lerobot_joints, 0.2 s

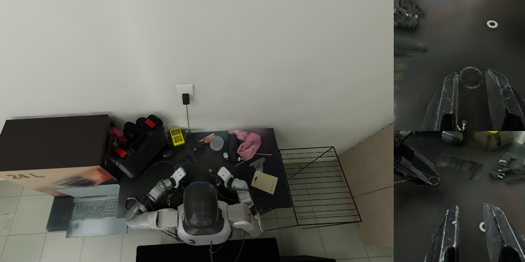R joints 7 -23 0 -52 12 50 43, 225 -66 97, 57 72 -40, 78 -62 -1, 18. L joints -10 62 -33 -26 -41 16 -18, 242 55 36, 44 -77 -46, -86 -51 3, 20. Camera -84 9 1178, 46 -1 -89, -5 -100 -2
{"right_j1.pos": 7.4, "right_j2.pos": -23.5, "right_j3.pos": -0.2, "right_j4.pos": -51.6, "right_j5.pos": 11.7, "right_j6.pos": 49.5, "right_j7.pos": 42.9, "right_grip.pos": 21, "left_j1.pos": -10.0, "left_j2.pos": 61.5, "left_j3.pos": -32.8, "left_j4.pos": -25.6, "left_j5.pos": -41.2, "left_j6.pos": 16.1, "left_j7.pos": -18.3, "left_grip.pos": 25}

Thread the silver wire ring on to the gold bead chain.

{"right_j1.pos": 5.5, "right_j2.pos": -23.2, "right_j3.pos": 4.7, "right_j4.pos": -50.8, "right_j5.pos": 9.8, "right_j6.pos": 49.5, "right_j7.pos": 41.2, "right_grip.pos": 21, "left_j1.pos": -7.7, "left_j2.pos": 64.1, "left_j3.pos": -29.1, "left_j4.pos": -24.3, "left_j5.pos": -42.1, "left_j6.pos": 10.7, "left_j7.pos": -20.8, "left_grip.pos": 22}
